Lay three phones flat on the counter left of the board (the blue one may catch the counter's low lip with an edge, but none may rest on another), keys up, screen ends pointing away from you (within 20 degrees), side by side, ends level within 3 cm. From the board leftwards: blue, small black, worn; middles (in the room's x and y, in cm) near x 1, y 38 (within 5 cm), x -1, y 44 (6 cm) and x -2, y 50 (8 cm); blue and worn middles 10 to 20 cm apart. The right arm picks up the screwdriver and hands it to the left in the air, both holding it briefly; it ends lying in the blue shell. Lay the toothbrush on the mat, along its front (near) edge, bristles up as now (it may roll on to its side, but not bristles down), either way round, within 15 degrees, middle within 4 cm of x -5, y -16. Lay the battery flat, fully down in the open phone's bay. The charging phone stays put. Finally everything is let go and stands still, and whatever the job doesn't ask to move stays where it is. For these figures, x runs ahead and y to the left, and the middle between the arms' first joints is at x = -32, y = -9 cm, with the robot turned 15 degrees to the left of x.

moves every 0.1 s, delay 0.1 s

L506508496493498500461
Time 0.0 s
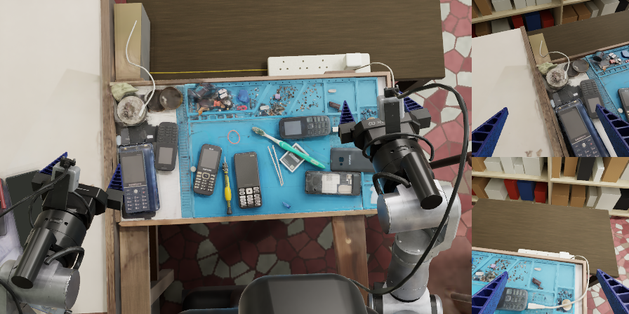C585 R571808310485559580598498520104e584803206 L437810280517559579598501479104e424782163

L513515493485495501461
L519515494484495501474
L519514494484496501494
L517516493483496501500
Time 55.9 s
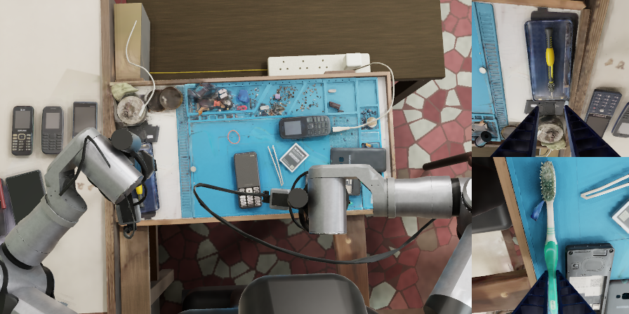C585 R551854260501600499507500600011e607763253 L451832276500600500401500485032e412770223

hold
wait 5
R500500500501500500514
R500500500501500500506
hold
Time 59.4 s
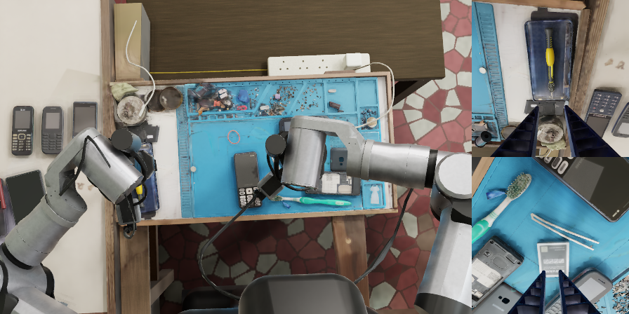C585 R538849284500600499429501570017e594755262 L451832276500600500401500485032e412770223

R500500502
R500500502
R500500502
R500499502
hold
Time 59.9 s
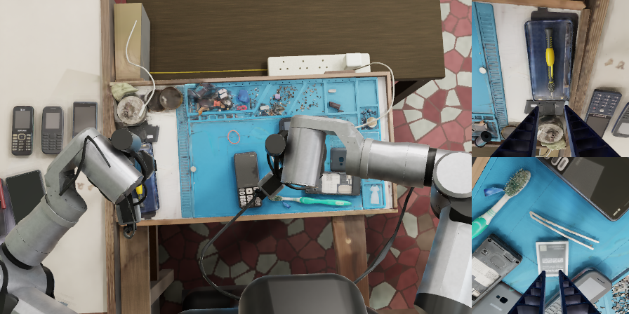C585 R538850284501600500429501570017e593754262 L451832276500600500401500485032e412770223

hold
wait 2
R500505500500500500536
R500509500500500500536
R500509499500500500523
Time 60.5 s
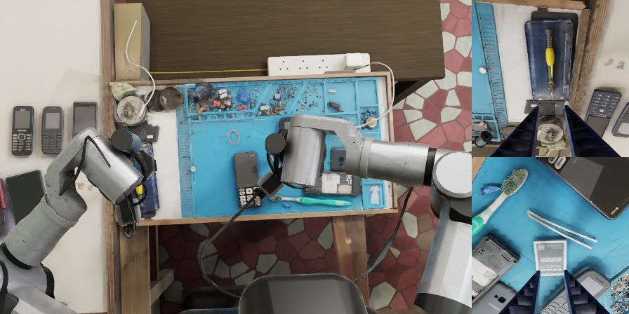C585 R538850285500600500429500570038e593754263 L451832276500600500401500485032e412770223

R500508499500500500505
R500508499e496497502
R501508498e496495503
R501506500
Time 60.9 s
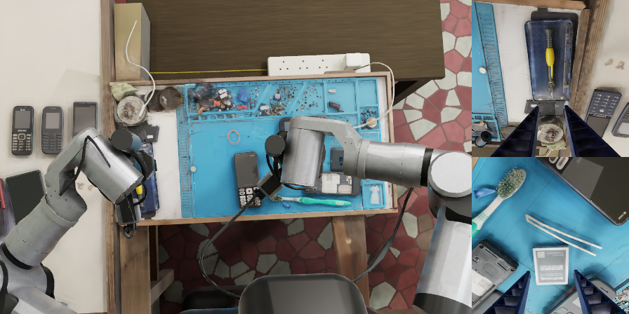C585 R538854284500600500429500570052e592755263 L451832276500600500401500485032e412770223

R500506500
R500506500
R500505499
R500503498
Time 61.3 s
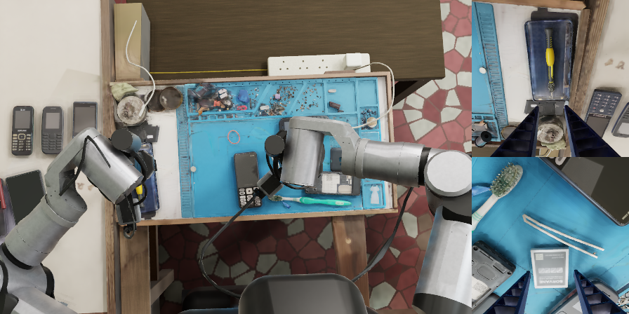C585 R538855285500600500429500570052e591755263 L451832276500600500401500485032e412770223

R500502499e498496502
R501502499e498496502
hold
hold
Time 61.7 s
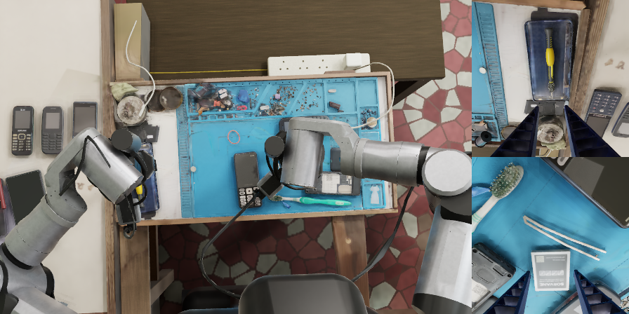C585 R538856285500600500428500570052e591754263 L451832276500600500401500485032e412770223

hold
hold
R500500499500500500460
R500500500500500500460
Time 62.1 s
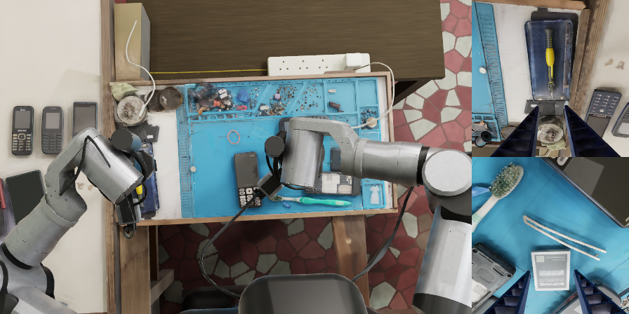C585 R538856285500600500429500570046e591754263 L451832276500600500401500485032e412770223

R500500500500499500460
R500500499500499500461
R500500499500500500461
R500486499
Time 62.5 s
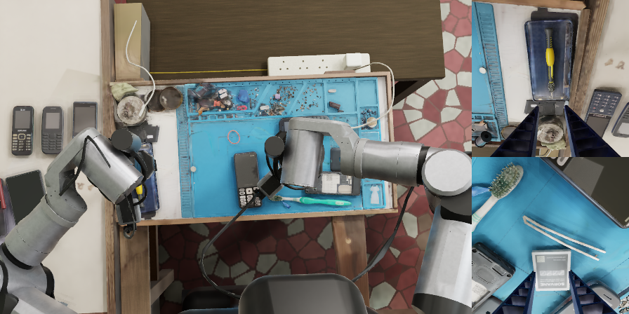C585 R538856285500600500428500570040e591753263 L451832276500600500401500485032e412770223

R500472500
R498478503
R498492502
hold
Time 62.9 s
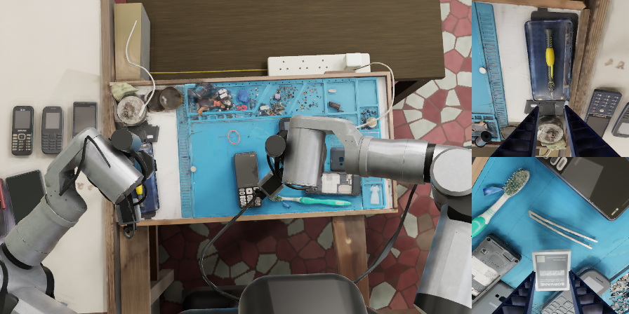C585 R538849284500600500428500570040e593750264 L451832276500600500401500485032e412770223

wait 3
R508499496500508500490
R516498491500516500490
R520499487500518500490
R519500486500518500490
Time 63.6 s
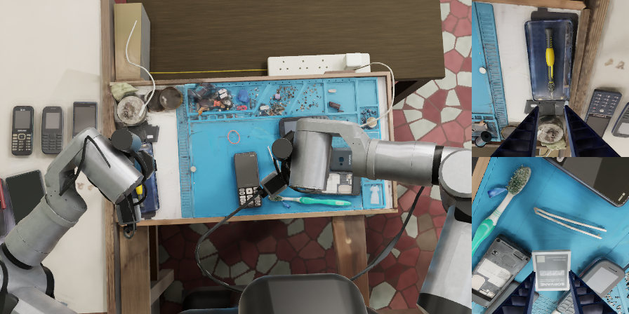C585 R543849282500600500440500580039e596749263 L451832276500600500401500485032e412770223

R520500487499518500490
R520499487499518500490
R520499487500519500490
R519499487500518500490
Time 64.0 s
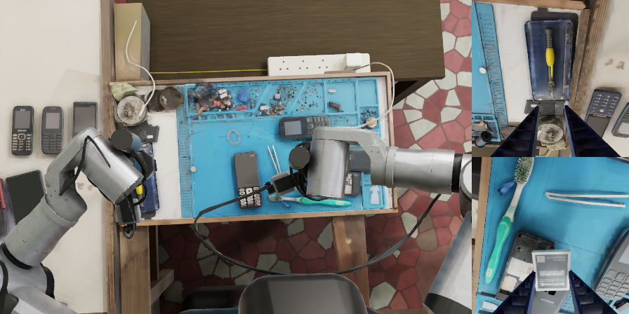C585 R551848277501600500465501594040e603749260 L451832276500600500401500485032e412770223

R511500492500510500490
R509500494500508500490e511504493
R510500493500511501490
R512500492500511501490
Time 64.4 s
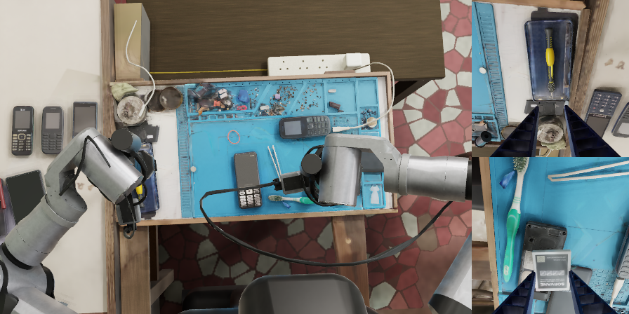C585 R557848273501600500482501598040e609749257 L451832276500600500401500485032e412770223

R507500495500507500490
R504502496500506500490
R504504497500506500490
R505504497500505500490
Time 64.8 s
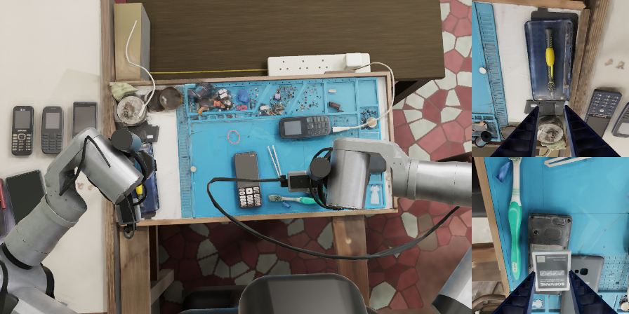C585 R560849271500600500494500600040e612750255 L451832276500600500401500485032e412770223

R504504498500505500490
R504504497500506500490
R504504497500506500490
R503503498500504500490
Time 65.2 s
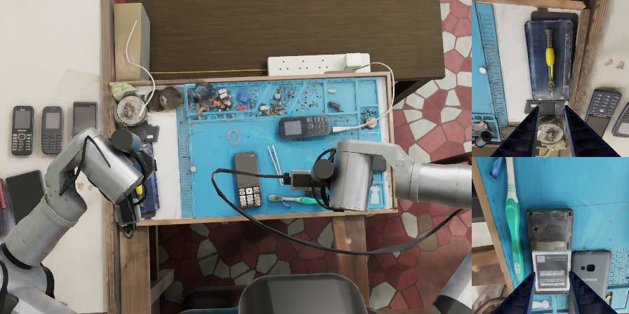C585 R562850270501600499502501600040e613751254 L451832276500600500401500485032e412770223

hold
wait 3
R500502501
R500505501
R501506500
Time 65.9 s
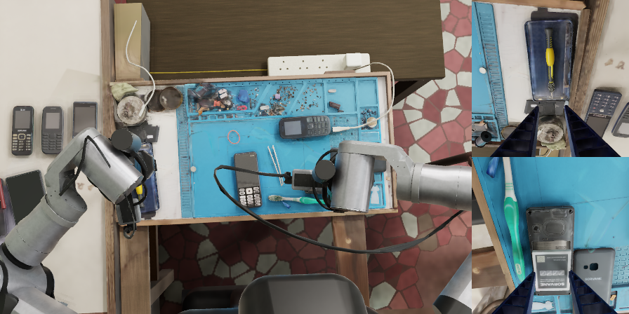C585 R562851270500600500505500600040e613751254 L451832276500600500401500485032e412770223

R500506499
R500503500
hold
hold
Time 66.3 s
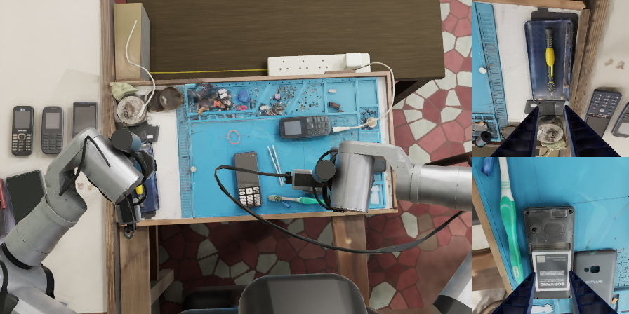C585 R562853270500600500505500600040e613752254 L451832276500600500401500485032e412770223

hold
R500501500500499500514
R499501499500499500510
R499500500500500500509
R500500500
hold
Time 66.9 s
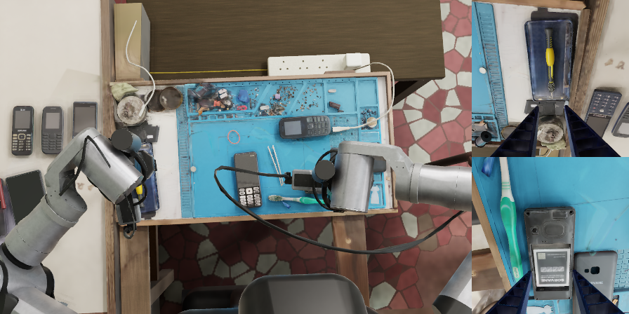C585 R562853270500600500504500600049e613752254 L451832276500600500401500485032e412770223

hold
R500482500
R500465500
R498456503
R498456502
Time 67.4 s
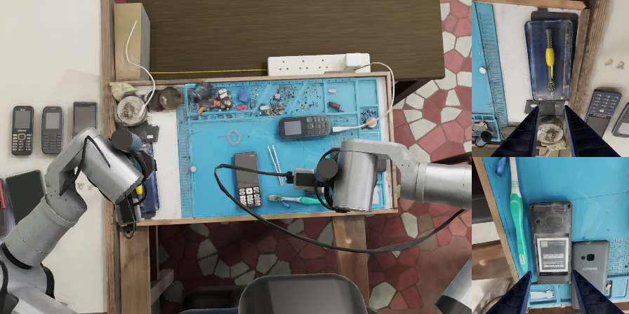C585 R562844269501600499505501600049e615748254 L451832276500600500401500485032e412770223

R499473502
R499491502
hold
hold
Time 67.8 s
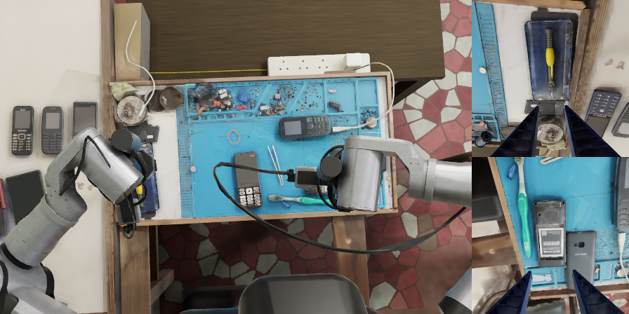C585 R562835270500600500504500600049e616742254 L451832276500600500401500485032e412770223

hold
hold
hold
hold
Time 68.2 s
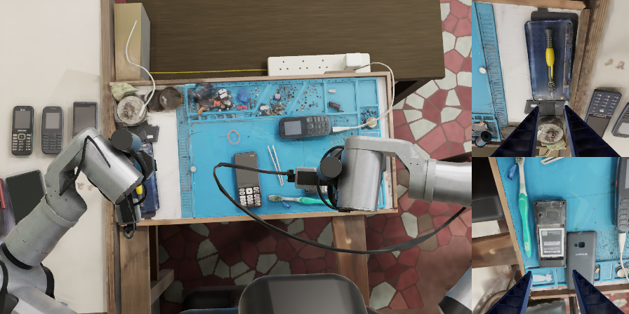C585 R562835270500600500504500600049e616742254 L451832276500600500401500485032e412770223

hold
hold
hold
hold
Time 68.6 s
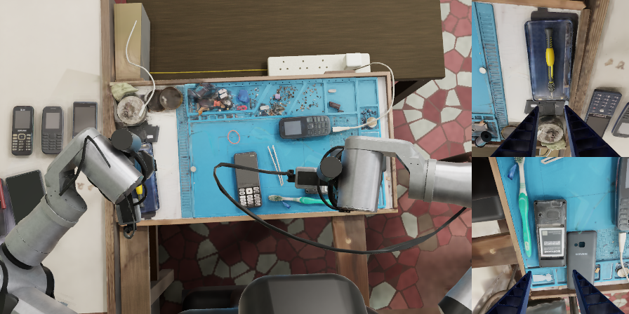C585 R562835270500600499504500600049e616742254 L451832276500600500401500485032e412770223

hold
hold
hold
hold
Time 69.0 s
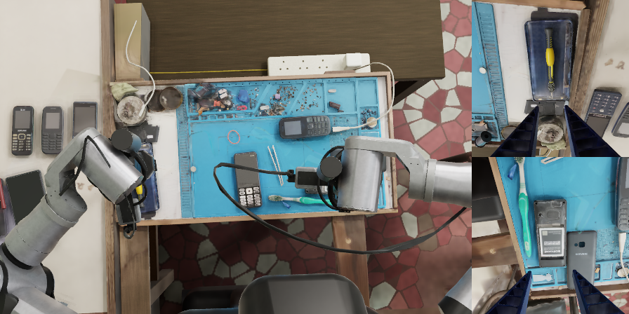C585 R562835270500600499504500600049e616742254 L451832276500600500401500485032e412770223

done
